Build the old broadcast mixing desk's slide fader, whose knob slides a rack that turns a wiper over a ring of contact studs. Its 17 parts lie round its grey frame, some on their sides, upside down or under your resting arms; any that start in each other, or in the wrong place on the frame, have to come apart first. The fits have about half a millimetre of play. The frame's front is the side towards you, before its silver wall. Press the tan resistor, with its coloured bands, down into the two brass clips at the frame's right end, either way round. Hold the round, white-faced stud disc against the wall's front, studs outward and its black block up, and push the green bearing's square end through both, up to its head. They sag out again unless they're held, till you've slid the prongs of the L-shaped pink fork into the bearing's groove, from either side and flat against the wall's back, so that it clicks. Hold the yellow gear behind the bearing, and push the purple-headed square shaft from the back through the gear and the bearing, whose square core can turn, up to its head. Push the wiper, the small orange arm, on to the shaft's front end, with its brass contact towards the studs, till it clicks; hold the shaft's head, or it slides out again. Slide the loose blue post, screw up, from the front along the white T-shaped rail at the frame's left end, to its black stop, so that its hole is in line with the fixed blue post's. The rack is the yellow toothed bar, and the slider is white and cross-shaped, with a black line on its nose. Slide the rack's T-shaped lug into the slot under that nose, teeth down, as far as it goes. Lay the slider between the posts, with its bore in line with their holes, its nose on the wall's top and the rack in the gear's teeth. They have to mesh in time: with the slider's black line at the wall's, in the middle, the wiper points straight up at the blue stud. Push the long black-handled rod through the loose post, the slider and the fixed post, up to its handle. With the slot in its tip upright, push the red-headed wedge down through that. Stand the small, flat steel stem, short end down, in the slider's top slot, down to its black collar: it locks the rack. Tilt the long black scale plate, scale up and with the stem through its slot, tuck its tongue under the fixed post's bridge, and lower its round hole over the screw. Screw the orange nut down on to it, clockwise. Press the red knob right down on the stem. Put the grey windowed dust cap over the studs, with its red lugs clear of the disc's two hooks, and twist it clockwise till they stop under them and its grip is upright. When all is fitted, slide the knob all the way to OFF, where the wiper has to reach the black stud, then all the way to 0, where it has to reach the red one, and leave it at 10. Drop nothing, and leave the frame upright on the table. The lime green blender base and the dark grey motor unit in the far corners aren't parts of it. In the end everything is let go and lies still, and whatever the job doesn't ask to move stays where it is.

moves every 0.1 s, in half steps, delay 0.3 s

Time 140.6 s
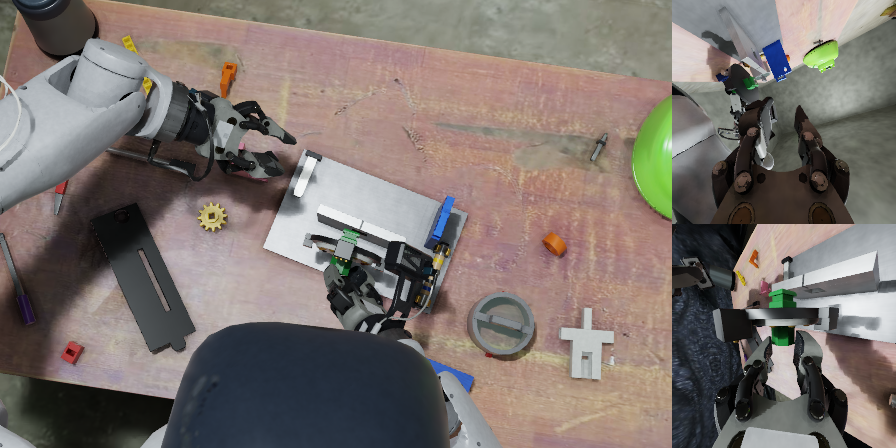C581 R498800281467557576566571476030e567751171 L486777319582554483544458579027e392703274

R499538484496502501490 L484528509520522517500
R499526486 L484532511522522518500
R498512492 L484532511522522520500
R499504496 L484530511522524518500
R499504494 L484530511522524518500
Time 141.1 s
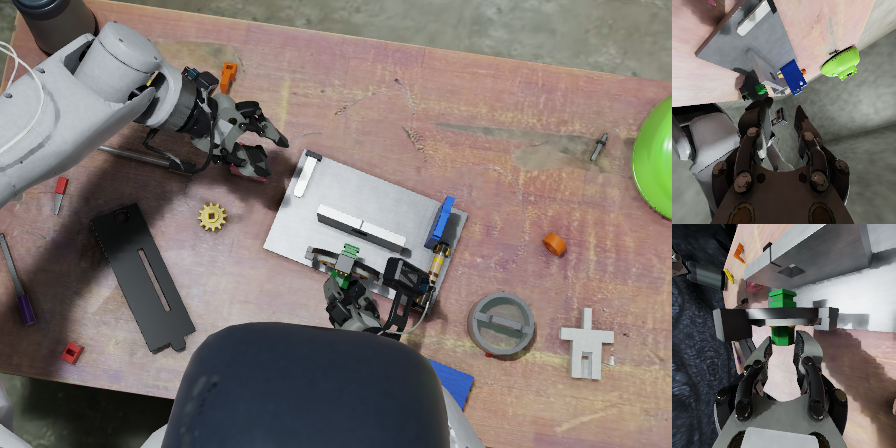C581 R498810277469559575565570472030e565750169 L482783321572567480561454564027e396701277

R499504494 L482532512520522520500
R499504494 L484532511522522520500
R499504496 L482532512522524518500
R499504496 L484530509520524518500
R499504496 L484530511522522518500
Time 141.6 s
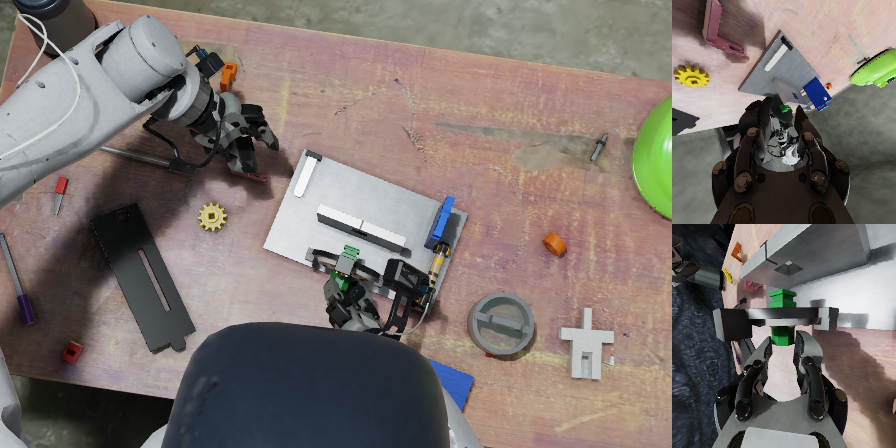C581 R498810277469559575565570471030e565750168 L477791324554582482581456540027e402698281

R499504496 L484530511522524518500
R499504496 L483532507520524520500
L485532509522524520500
L485532509522524518500
L483532507520524518500
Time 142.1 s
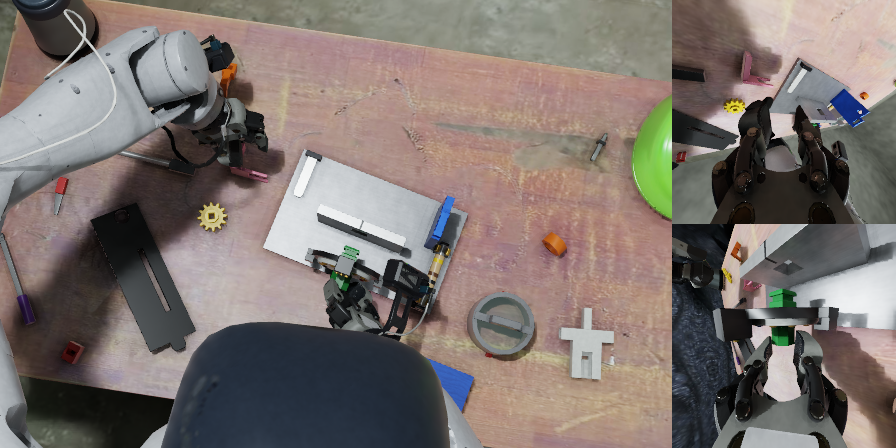C581 R498811276469559575565570471030e565750168 L471800328535593490593466513027e406696283

L483530507520524518500
L487528507520522517500e508510500
L493518504512514510500e504512499
L496518499507510507500
L493516504510510508500
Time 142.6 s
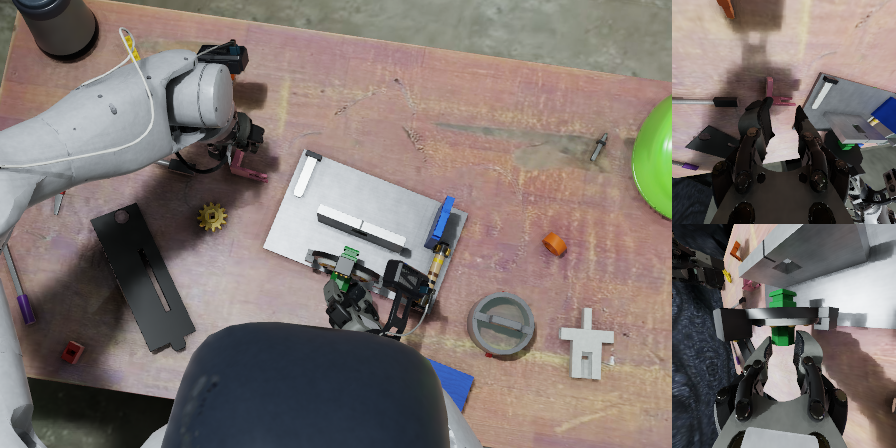C581 R498811276469559574565570471030e565750168 L466808332515599506598486485027e410696284

L494516499508510509500
L494516499507510507500
L496512501505508505500
L496512499505506507500
L496514501507508507500
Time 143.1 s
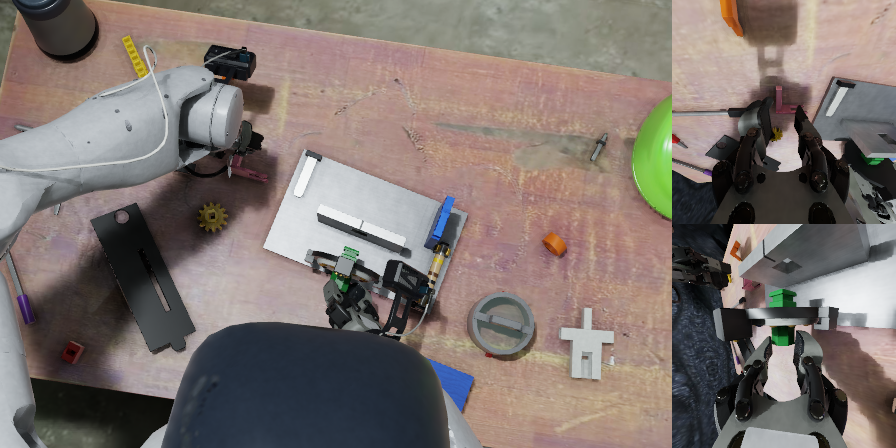C581 R498811276469559574565570471030e565750168 L464811333510599513597493475027e411697284

L496512499505508505500
L497508496
L501504496
L501504496
L500504498
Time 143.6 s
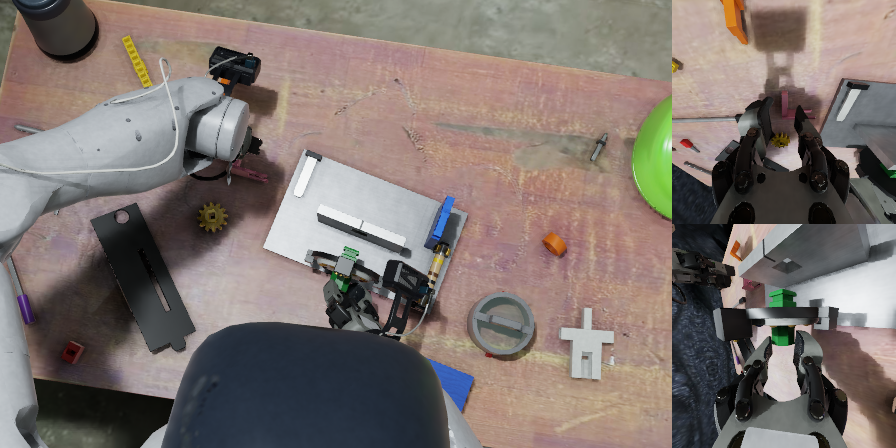C581 R498811276469559574565570471030e565750168 L463813334506598517595499470027e412698285

hold
hold
L501502496
L501502496
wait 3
L500518502
L501530504
L500524502
L500520502
L501518504
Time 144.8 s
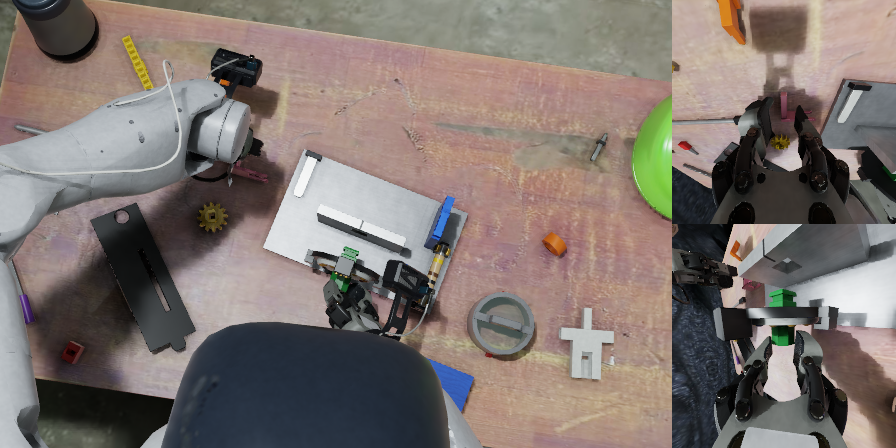C581 R498811276469559574565570471030e565750168 L463816334506598517595499470027e413699284

L500518502
L500516502
L500512502
L502510502
L502512502
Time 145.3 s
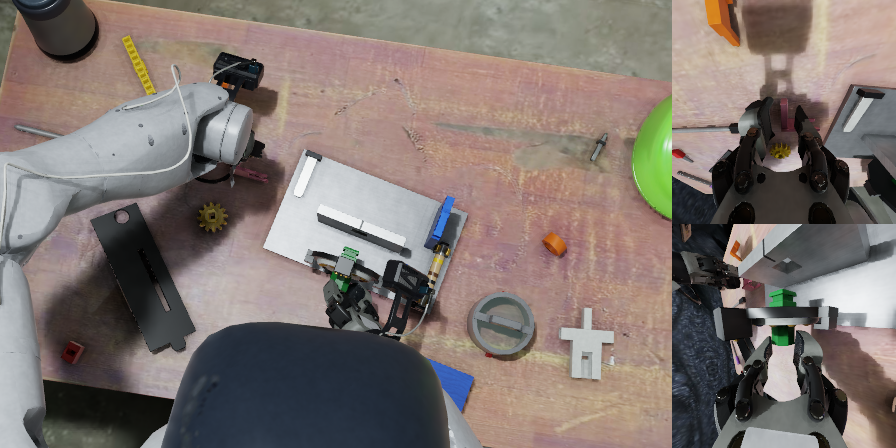C581 R498811276469559574565570471030e565750168 L463821334506598517595499470027e416703284

L502514500
L500510500
L500504502
hold
L500500500500500502473
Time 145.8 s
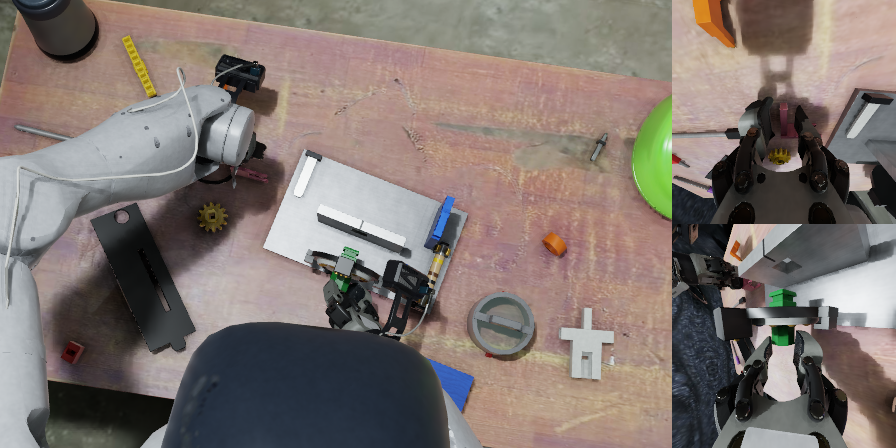C581 R498811276469559574565570471030e565750168 L464823334506598516595499470027e418705284

L500500500500500502473
L502500500500500500486
L500500500500500500491
L500500500500500500491
L500500500500500500491
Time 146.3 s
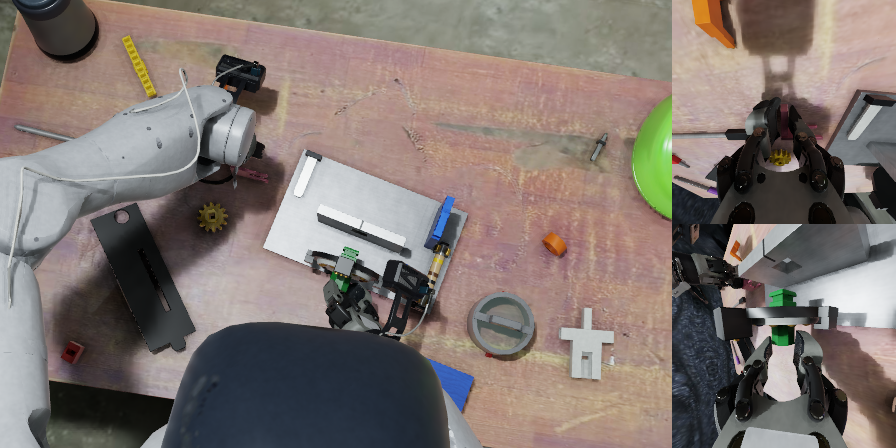C581 R498811276469559574565570471030e565750168 L464824335506598517595500470010e418704284

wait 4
R504504511 L502480500
R508510521 L502460500
R512508528 L518444498
R510506529 L533442493502502498491
R506500519 L550442486503504495491
R504498509 L550444486505504497491
R501500504 L548448486504504497491
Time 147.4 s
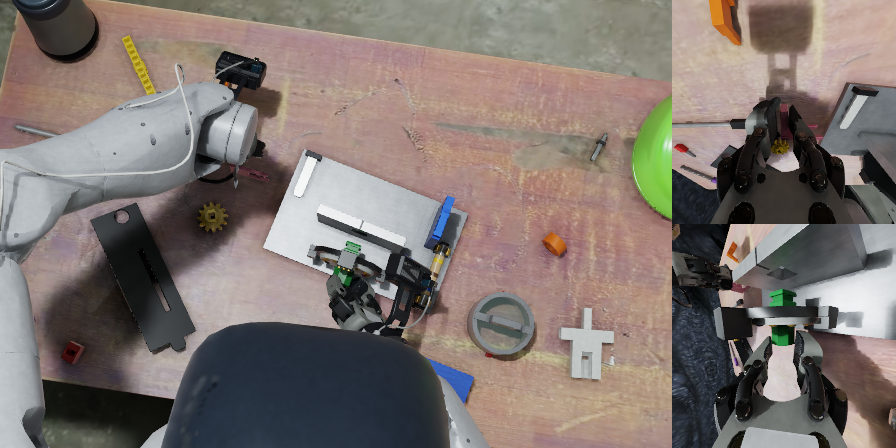C581 R499813280469560574566570471030e565751171 L467815333505598517595500469010e416699285

R501500504 L548448486504504497491e498486502
R501498504 L552446486504504497491e500486502
R501498504 L554446483503504495491
R501498504 L554446483505506497491
R501498504 L556446483505506497491
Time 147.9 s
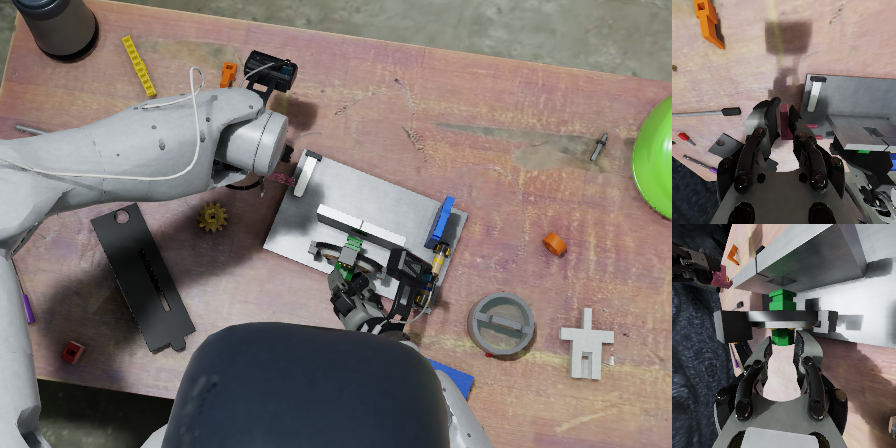C581 R500813280469560574566570471030e564752172 L477803329507598520594500467010e415694286

R501498504 L556446483504504497491
L562466482505504497491
L569484476505506497491
L545496479502506498491
L517530493
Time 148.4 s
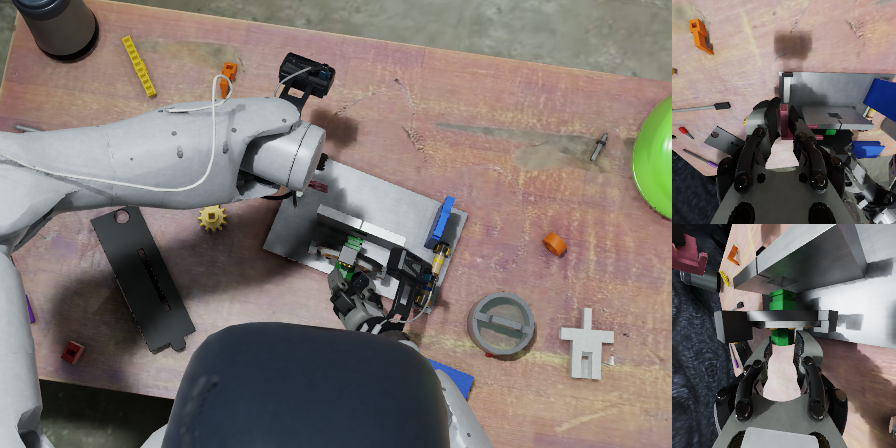C581 R500813281469559574565570471030e564752172 L492790325510596525593500463010e419690287

L502558502
L501566494
L501544496
L502534498
L502532500
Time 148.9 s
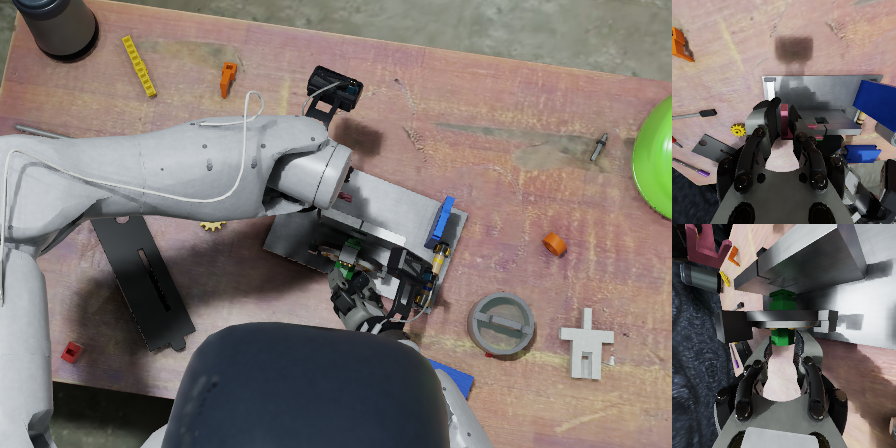C581 R500813281469559574565570471030e564752172 L498797322511596526592500461010e424694287

L501532496
L501526496e512504500
L502520498e512500500
L500510500
L502508500
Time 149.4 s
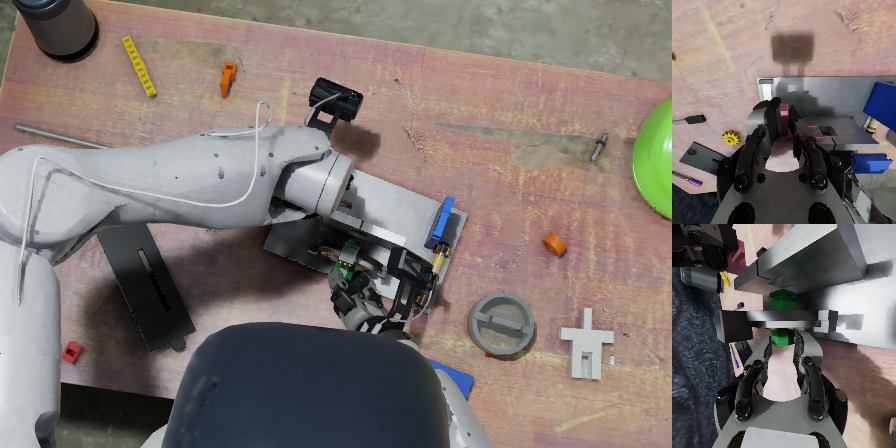C581 R500813281469559574565570471030e564752172 L498806321512596525592499461010e427700286

L500510492
L502512489
L502510489
L500508492
L501504496
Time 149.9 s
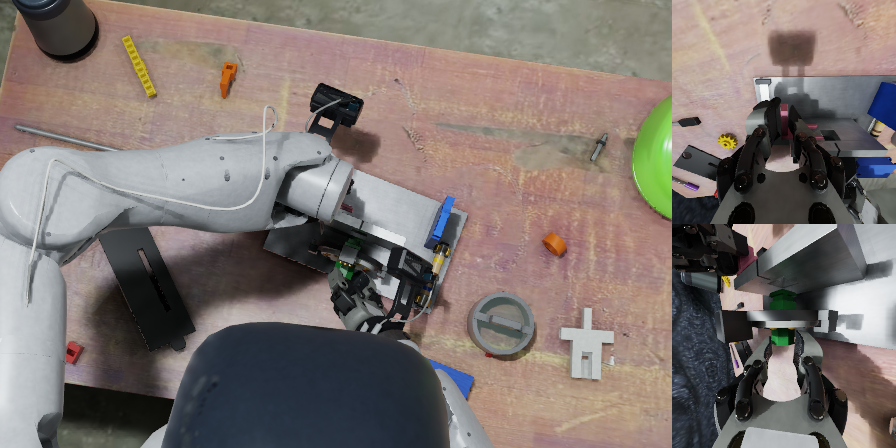C581 R500813281469559574565570471030e564752172 L498809321511596525592499461010e428701286

Le507492503
Le507492503
L501498504
L501498504
hold
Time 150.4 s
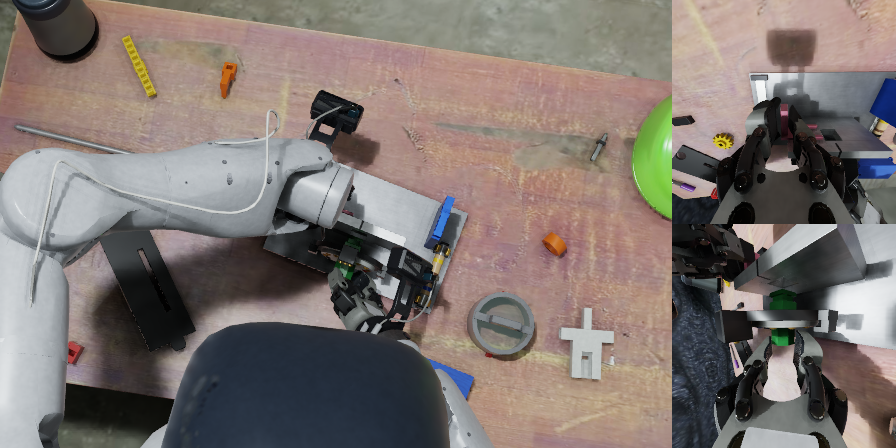C581 R500813281469559574565570471030e564752172 L498810319511596525592499461010e429701286

hold
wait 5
R503500505502502500490
R506500509504504497490
R504498507
hold
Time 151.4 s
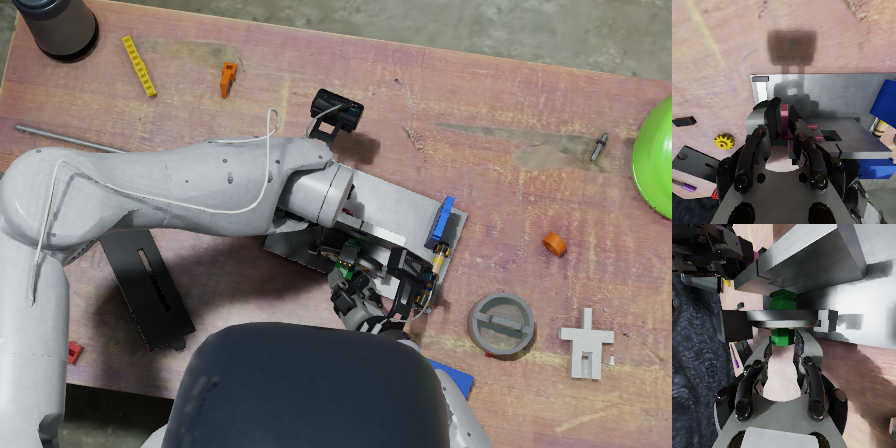C581 R500813281469559575565570471030e564752172 L498810320511596525592499461010e429701286

R500500502
R501500506
R501500506
R502498508
R501500506
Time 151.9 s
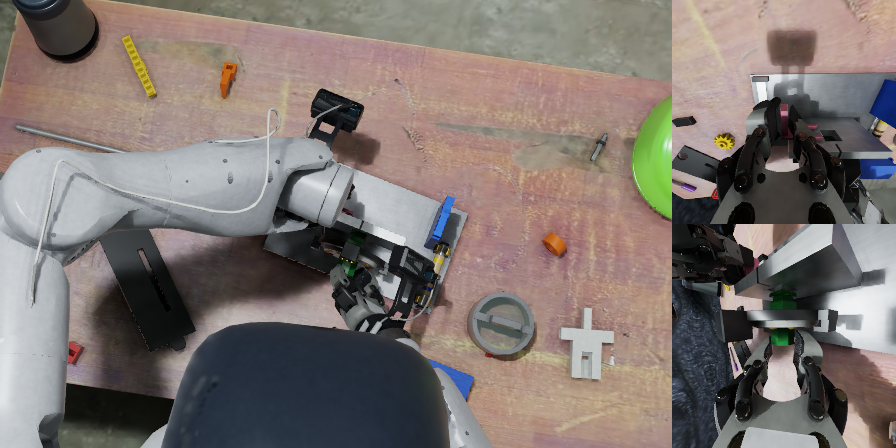C581 R501813282471559576566570471030e564752172 L498810320511596525592499461010e429701286

R504500507
R503500505
R504500507
R505498507
R505498507
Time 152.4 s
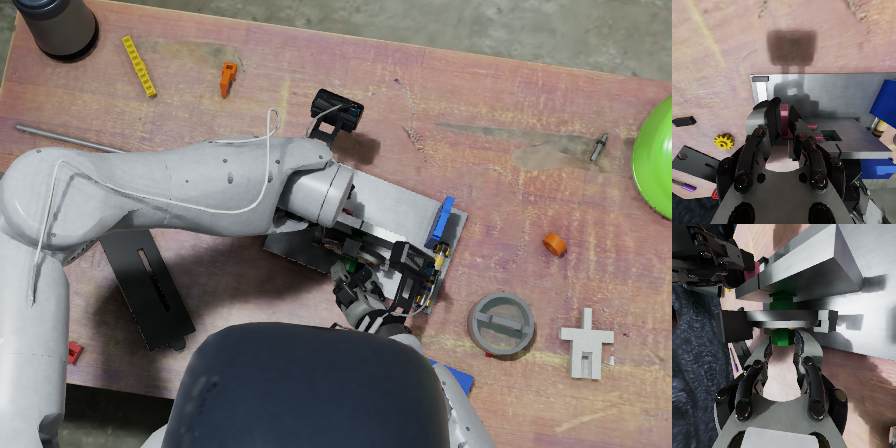C581 R501813284471559575566570471030e564753173 L498810320511596525592499461010e429701286

R505498507
R505498507
R505498507
R505498507
R505498507
R505498507
R505498507
R505498507
R505498507
R505498507
R505498507
R505496505
R505496505
R505496505502502502490
R505496503
R502498500503500504490
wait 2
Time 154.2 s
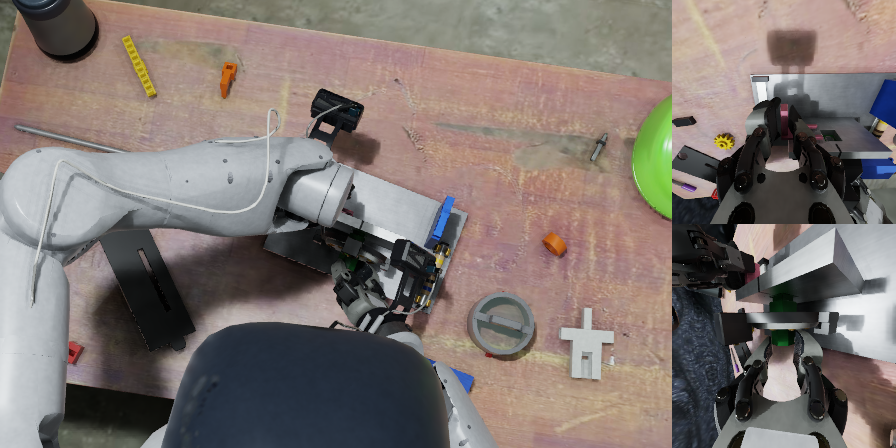C581 R501813284471558576565570471030e564753173 L498810320511596525592499461010e429701286

R502500500
R502502500499500496490
R502502500496500493490
R500502500496500493490
R500502500497500495490
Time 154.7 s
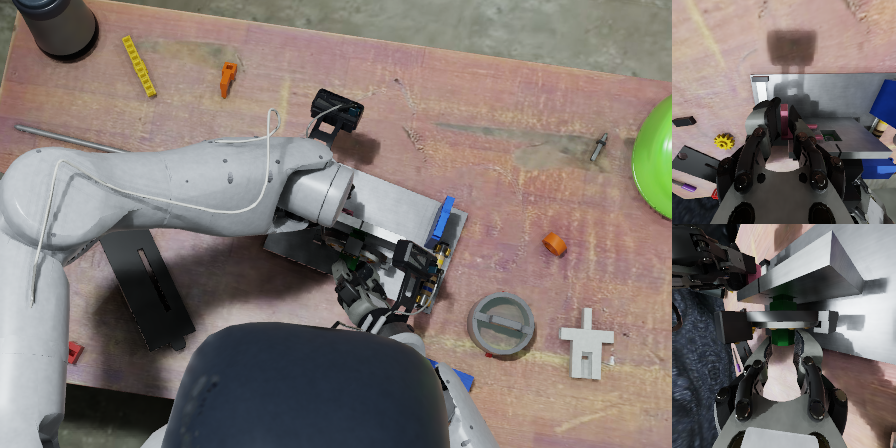C581 R501813284470558576565571472030e564753173 L498810320511596525592499461010e429701286

R498502498
R498500498
R498500498500500502490
R498500498503500505490
R500500500
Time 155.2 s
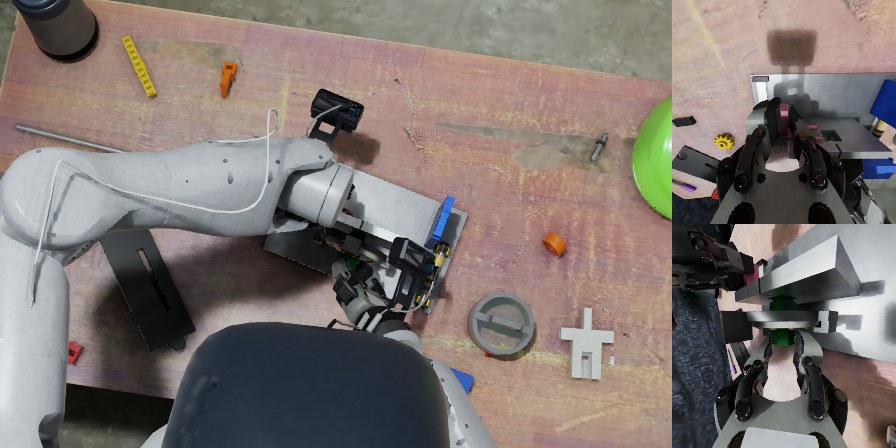C581 R501813284473560575567568470030e563753174 L498810320511596525592499461010e429701286

R502500500
hold
hold
hold
hold
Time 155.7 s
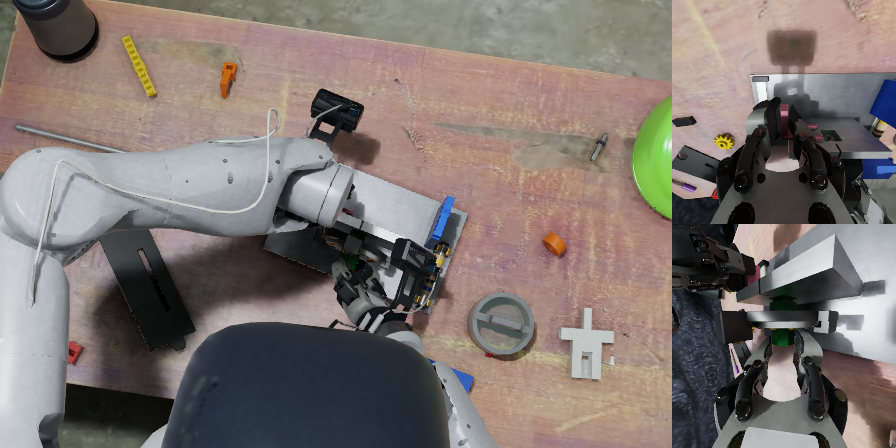C581 R501813285471558576565570471030e563753174 L498810320511596525592499461010e429701286

R503500505
R504500511
R507500515
R505500513
R504500507
R501500504
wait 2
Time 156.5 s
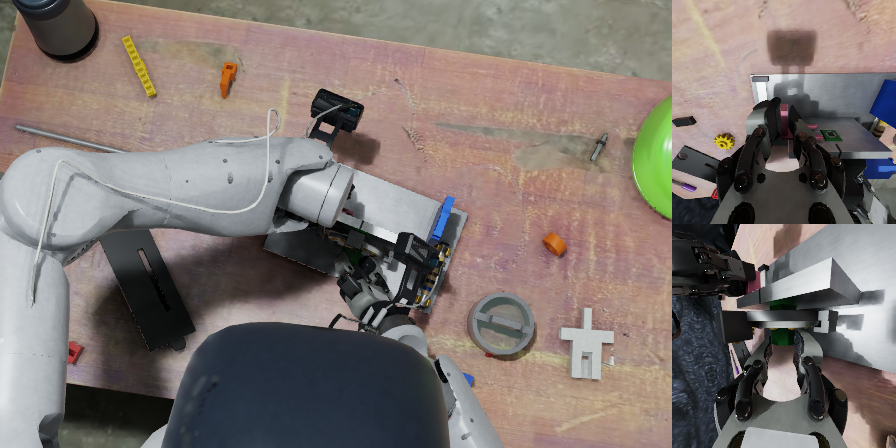C581 R502813287471558576565570471030e564754175 L498810320511596525592499461010e429701286

R502502508
R504502511
R504500511
R504500511
R504500507
R503500504
R503500504
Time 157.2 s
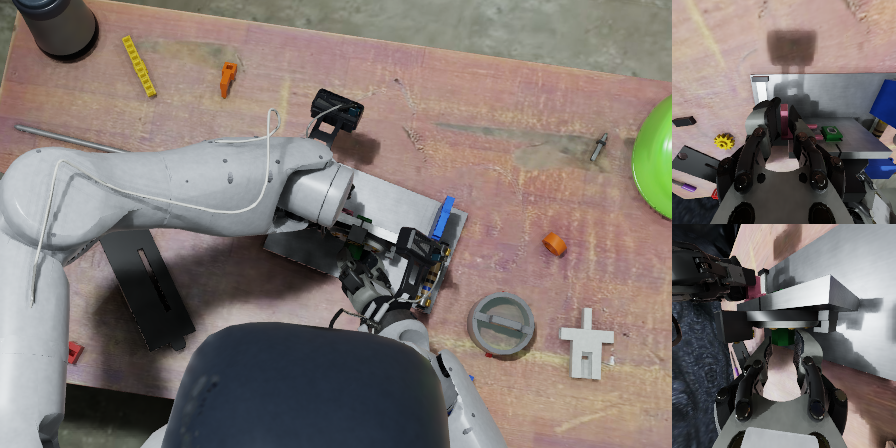C581 R503813289471558576565570471030e564754176 L498810320511596525592499461010e429701286

R503500504
R503500504
R503500504
R503500504
R503500504
R503500504
R503500504
R503500504
R503500504
R503500504
R503500504 L501500494
R503500504 L500500488
R503500504 L498500490
R503500504
R503500504 L502500498
R503500504 L505500497
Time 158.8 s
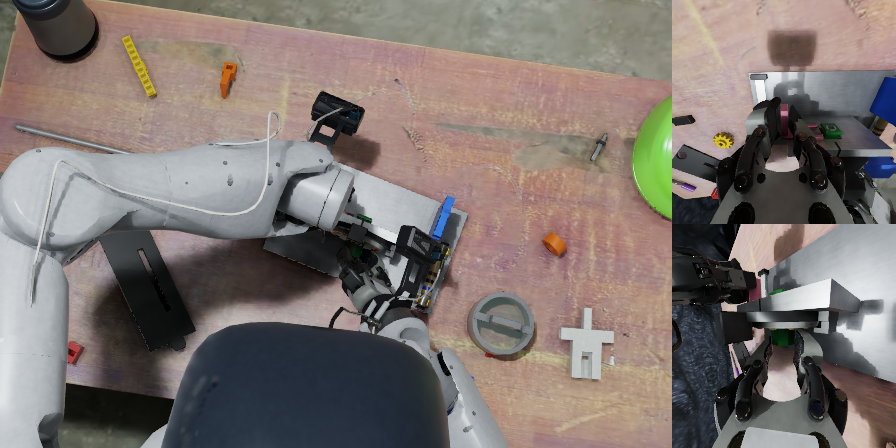C581 R503813289471559575565570471030e564754177 L498810318511596525592500460010e429701286

R503500504 L507500496
R503500504 L507502496
R503500504 L507502496
R503500504 L507502495e513490502
R503500504 L507500495e513488504
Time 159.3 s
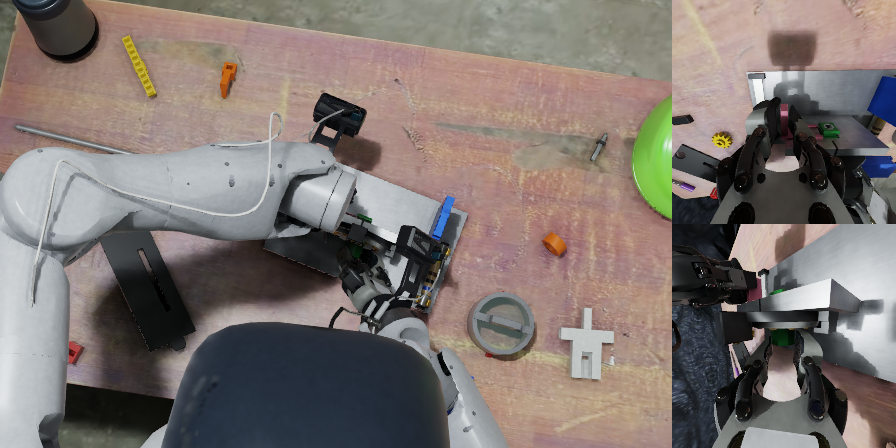C581 R503813289471559575565570471030e564754177 L499810318511596525592500460010e430700286

R503500504 L505500497
R503500504 L504500497
R503500504
R503500504
R503500504
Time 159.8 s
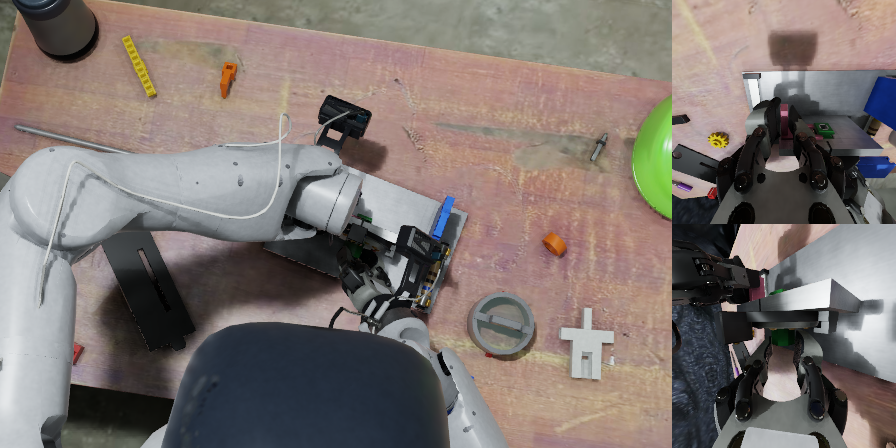C581 R503813289471559575565570471030e564754177 L501810317511596525592499461010e432700286

R503500504
R503500504
R503500504
R503500504
R503500504
R503500504
R503500504
R503500504
R503500504
R503500504 L507500496
R503500504 L515500493
R503500504 L521500492
R503500504 L521502492
R503500504 L521502492
R503500504 L517500493
R503500504 L513500495
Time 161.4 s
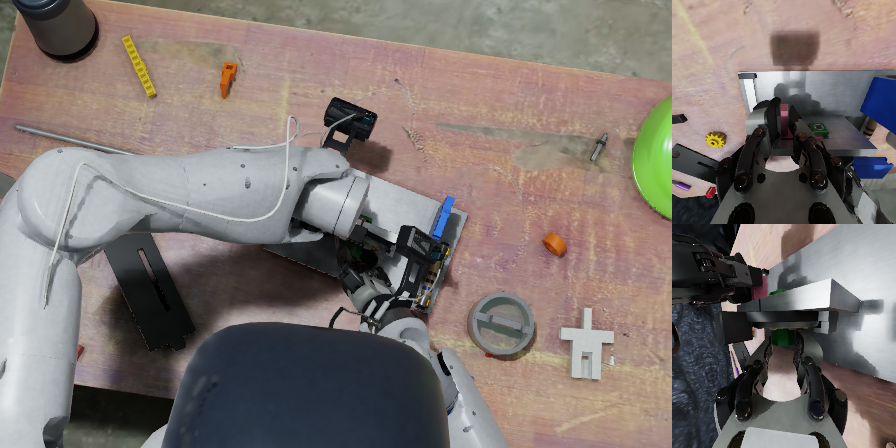C581 R503813289471559575565570471030e564754177 L503810316511596525592500461010e434700286

R503500504 L513502495e516490501
R503500504 L513502495e518488500
R503500504 L511500496
R503500504 L511500496
R503500504 L509500496
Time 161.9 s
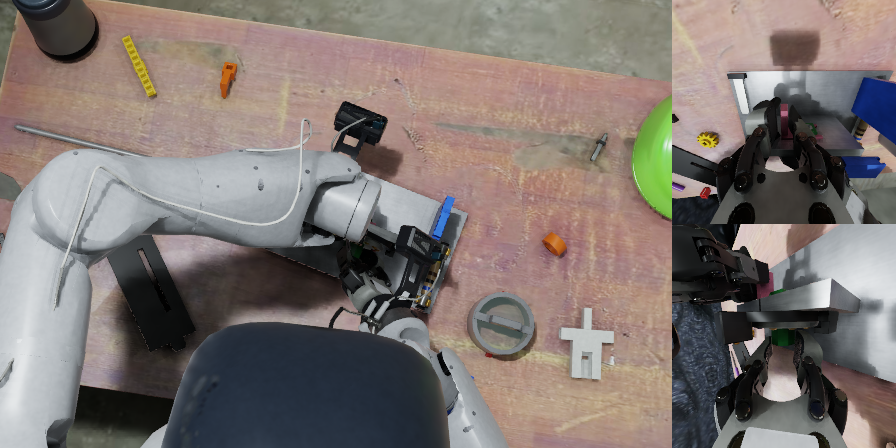C581 R503813289471559575565570471030e564754177 L507810315511596525592499461010e437700286

R503500504 L507500496
R503498504 L507500496
R503498504 L507500496
R503500504 L507500496
R503500504 L507500496
R503498504 L507500496
R503500504 L507500496
R503500504 L507500496
R503498504 L507500496
R503498504 L507500496
R503500504 L507500496
R503500504 L507500496
R500500502 L504500497
R500500500 L502500498
R500500500500500500514 L502500498500500500514
R500500500500500500508 L502500498500500500508
R500500500500500500506 L502500500500500500505
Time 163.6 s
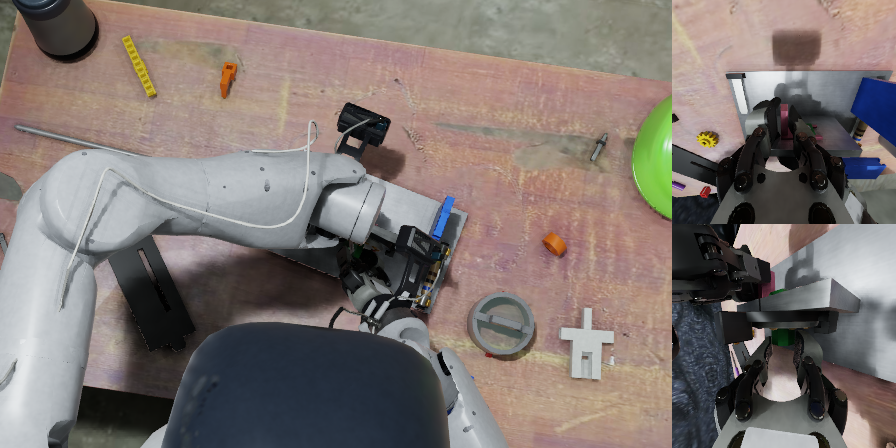C581 R503813289471559575565570471030e564754177 L507810315511596526592500461010e439699286

L497500505
L496500503
L496500503
R504492489 L496486501
R510484478 L495474497
R514482469 L495462497
R516482466 L493460493e493458507
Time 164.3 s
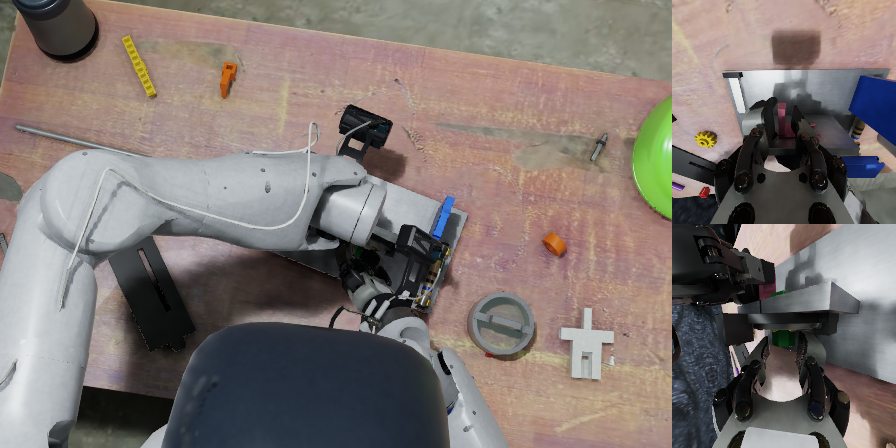C581 R503812289471558576565570471038e564754176 L508810314511596525592500461018e439699286

R513484471 L493466495e499460506
R511488475 L492474502
R505496485 L493486505
R503502493 L496494509
R501504496 L496496509
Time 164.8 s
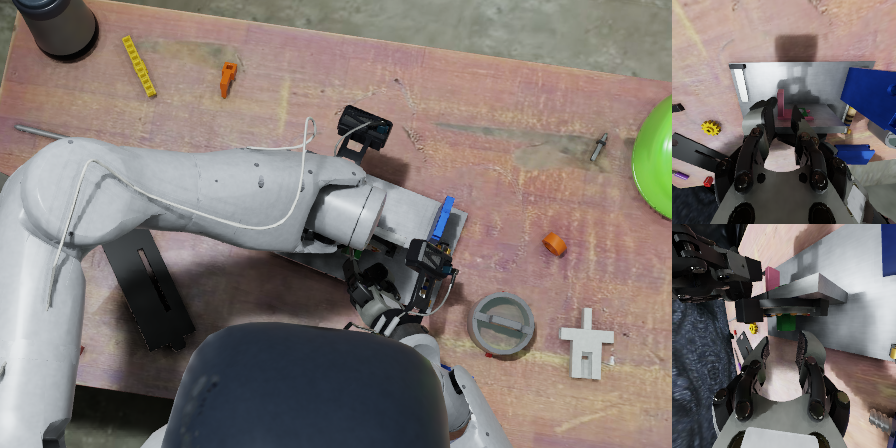C581 R506807283471558576565570471038e568751171 L507801311511596525592499461018e437692287

R501504496 L496498509
R501504496 L497498507
R501504496 L497498507
R501504496 L495498507
L495498507
L495498507
L496498509
L496498509
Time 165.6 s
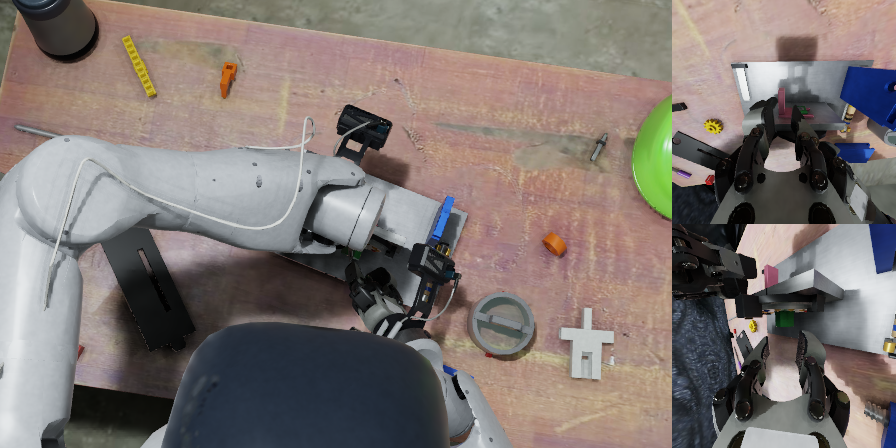C581 R506807282471558576565570471038e568750170 L507801311511596525592500461018e436691288

L497498507
L497498507
L497498507
L499500504
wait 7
L483486495498498500508
L466472492496494501508
L447476492494490499505
L436486488491490498500
L436494488492490500500e455468501
L436500488492490500500e463470499
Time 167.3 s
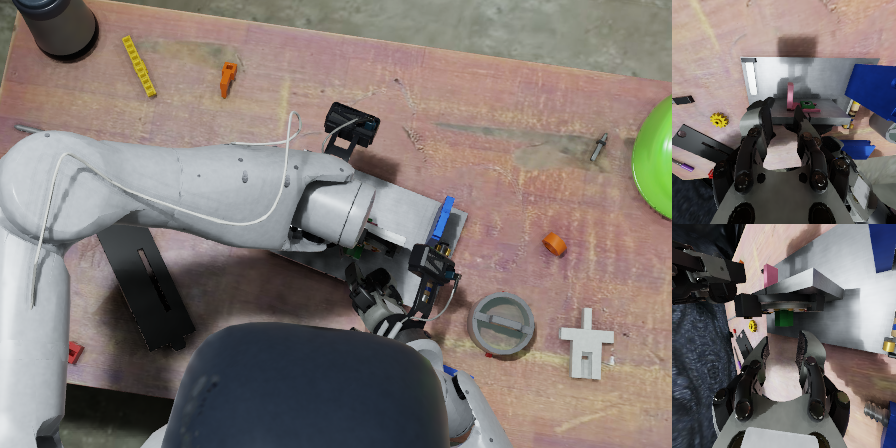C581 R506807282471559576565570471038e568750170 L501797310510597523593499464025e430688288

L431506489494490501500
L426512486492488502500
L453508487494492499500
L451508489494492499500
L440510485492490500500e466480492
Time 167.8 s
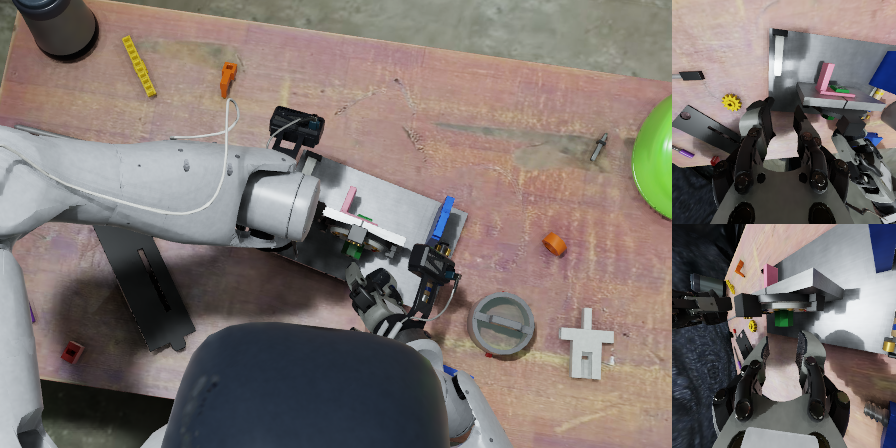C581 R507807282471559576565570471038e568750170 L485798307508598518596497473025e419684287

L427512484490488500500e461478489
L449506492496492501500
L449508490494492501500
L440510485492490500500
L426512486492488500500
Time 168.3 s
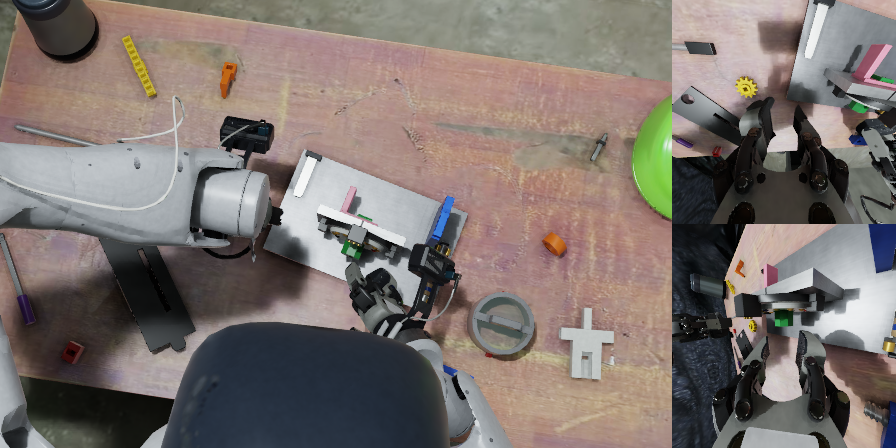C581 R507807282471559576565570471038e568750170 L469801304507599512598495482025e408681285

L451506489494492499500
L451506489494492501500
L440508487494490499500e468488484
L427512484492488500500
L449508490494492501500
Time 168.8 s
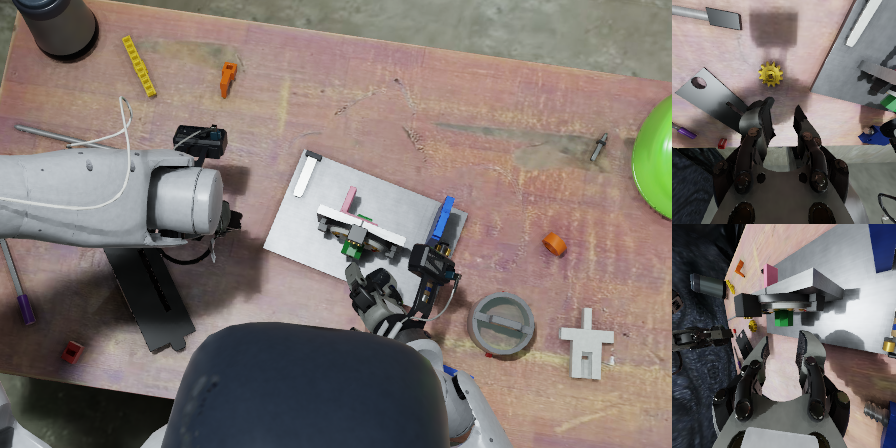C581 R507807282471559576565570471038e568750170 L456803300507600506599494490025e399680281

L451508489494492499500
L440510487491490498500
L424512486492486502500
L449506492496490501500
L453508491494492499500e467506476
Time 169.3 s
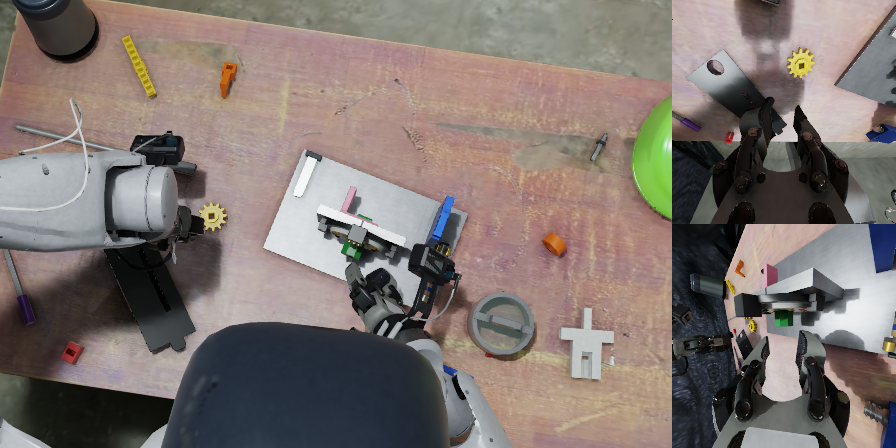C581 R507807282471559576565570471038e568750170 L440806296507600499600493499025e391679277

L440510487492490500500e462508471
L430514485492486500500
L453510487494492499500
L449508490494492501500
L440508487494490499500
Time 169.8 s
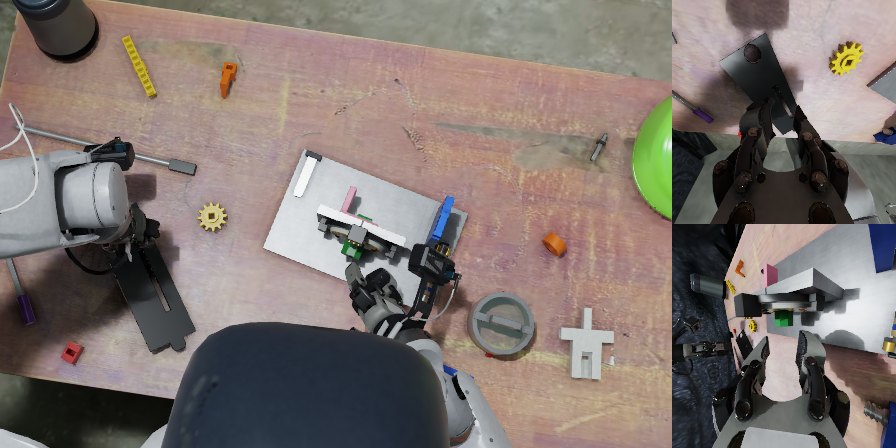C581 R507807282471559576565570471038e568750170 L427808294507600494600494507025e383679271

L426512486492488500500
L449508490494492499500
L449508492496490501500e477510476
L440510487494490499500e474512471
L429514483492488500500
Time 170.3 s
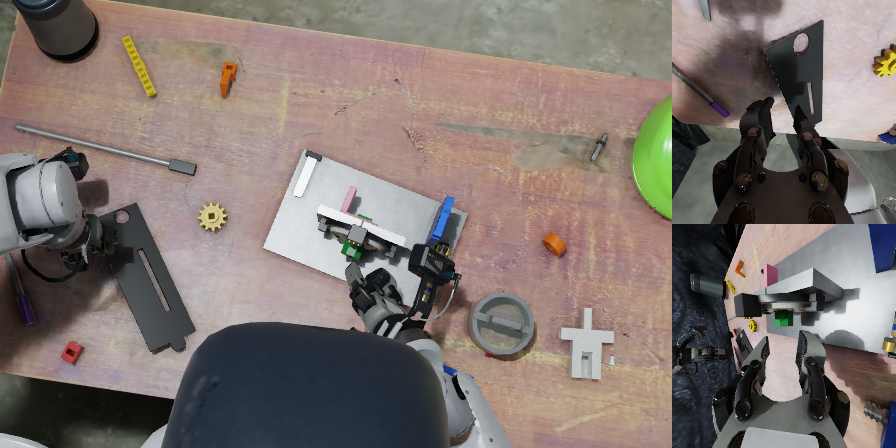C581 R507807282471559576565570471038e568750170 L411811290508599488598494516025e377680265

L453508489494490501500
L451510487494490501500
L440512485492490500500
L429514481492488500500
L451510487494492499500e489512484
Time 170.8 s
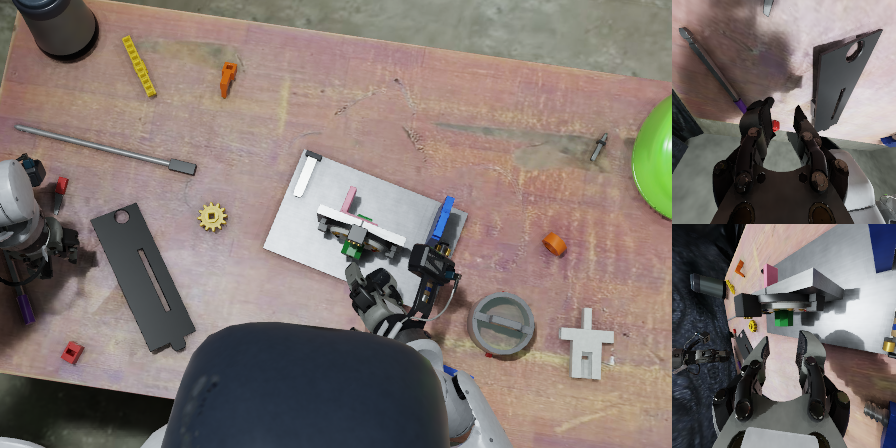C581 R507807282471559576565570471038e568750170 L397813287509598483597495524025e373682260

L459508488494492501500
L466506490496492499500
L466506490496494499500
L472506491
L478506492496496501500
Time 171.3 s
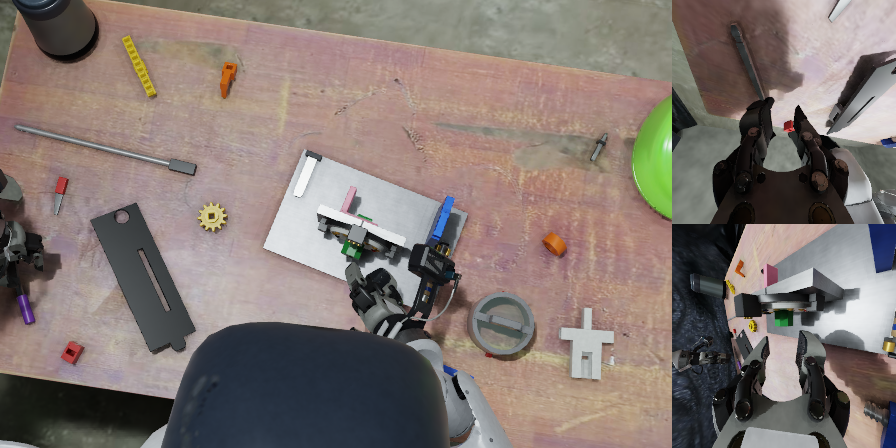C581 R507807282471559576565570471038e568750170 L384815284511597478595497532025e371684258

L484504493
L487502496
L489502494498498498500
L487504494
L487504494498496500500
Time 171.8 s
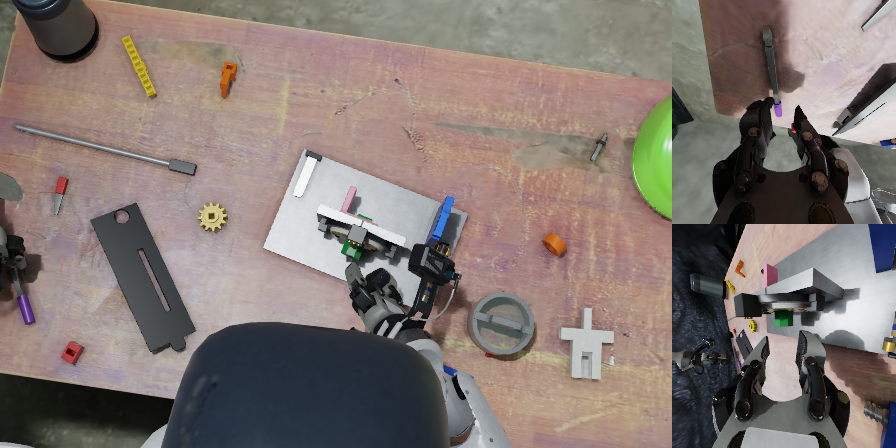C581 R507807282471559576565570471038e568750170 L379816283511597477594497534025e371685258

L489502494
L493502495
L497502496
hold
hold
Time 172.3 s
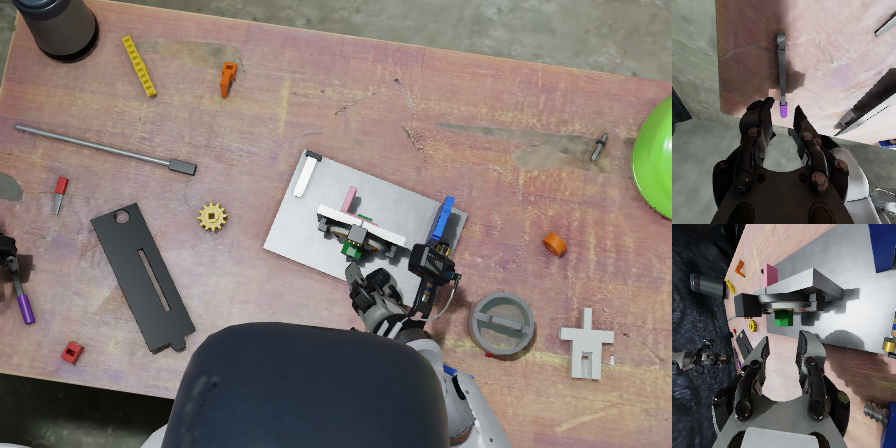C581 R507807282471559576565570471038e568750170 L376817282511596476593498536025e371686258

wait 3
L503514493
L504526491
L503520493
L501516496
L504518497
L504518497
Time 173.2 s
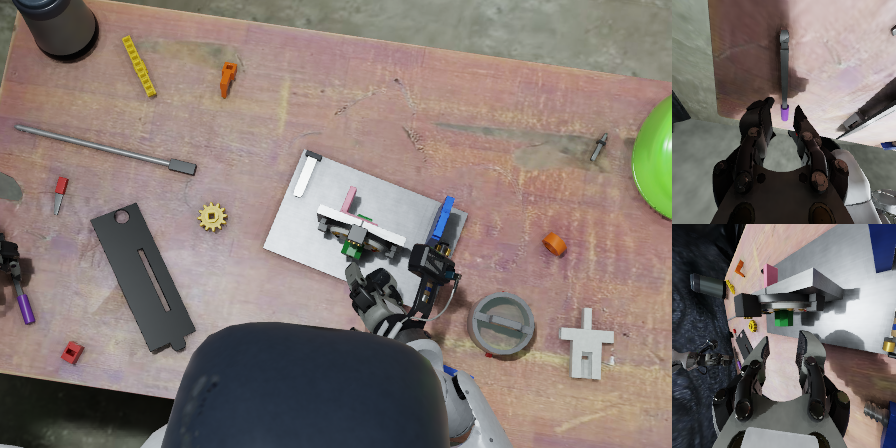C581 R507807282471559576565570471038e568750170 L376821280512596475593498536025e372688259

L504514497
L502510500
L502510500
L502512500
L502512498
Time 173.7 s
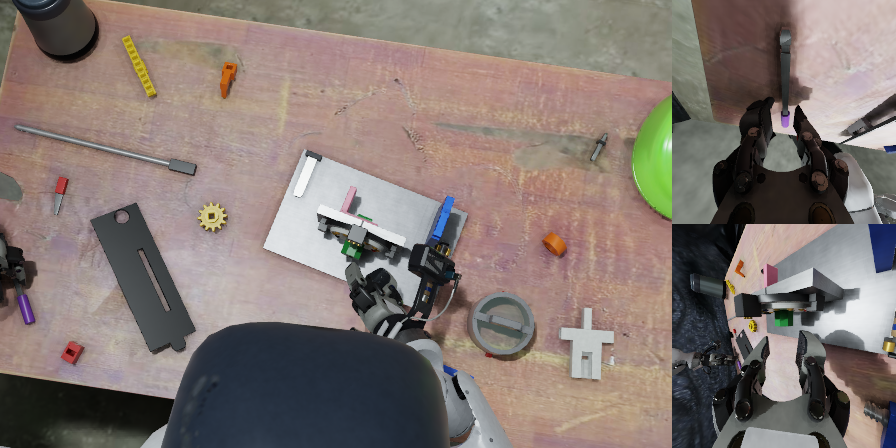C581 R507807282471559576565570471038e568750170 L376824279512596475593498537025e373690260

L502508500
L502504502
L503502504
L501500504502500500476
L501500504502500500476
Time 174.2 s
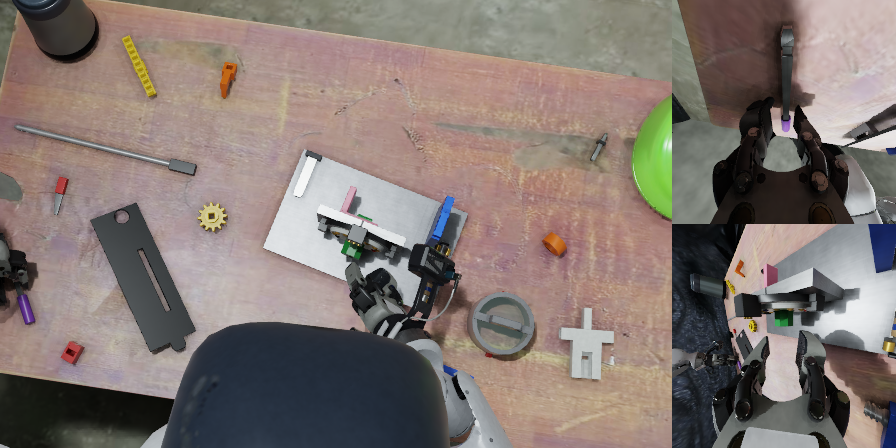C581 R507807282471559576565570471038e568750170 L377826278512596475593498536025e374692261

L501500504500500500487
L501500504500500500493
L503500504500500500493
L502500502500500500493
hold
